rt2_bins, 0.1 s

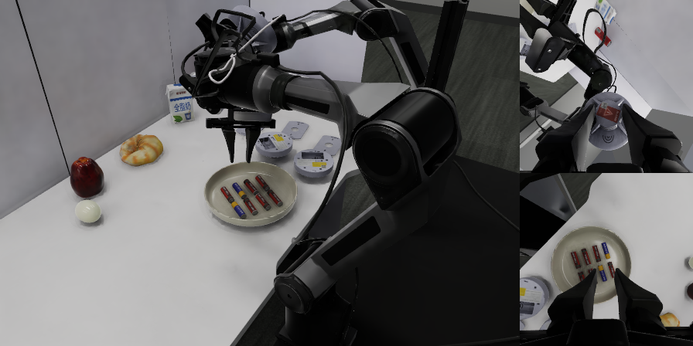R 289 69 120, -17 35 -92, 72 68 12, 26. L 261 94 377, 46 -87 -17, 69 22 69, 43. Camera -159 683 651, 43 -67 -60, -84 -54 -1

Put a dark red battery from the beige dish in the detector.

0 125 130 117 125 126 136 191 128 128 128 128 128 128 204
